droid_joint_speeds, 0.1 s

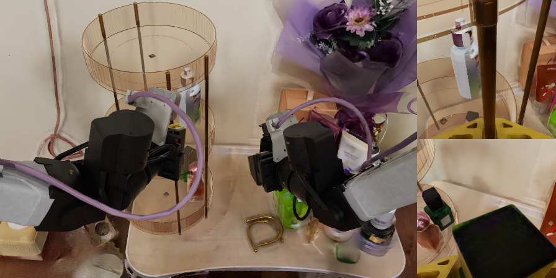R joints 36 88 26 34 13 5, 335 -111 222, 83 33 -45, 38 -92 2, 35. L joints -55 73 33 23 -35 -10, 287 58 331, 91 -32 -24, -34 -94 -1, 5. Camera -225 -15 806, 72 2 -69, 3 -100 0

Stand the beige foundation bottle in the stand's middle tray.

[-0.35, 0.10, 0.11, 0.18, -0.95, -0.24, 0.70, 0.02, 0.02, 0.01, 0.01, 0.02, 0.01, 1.00]
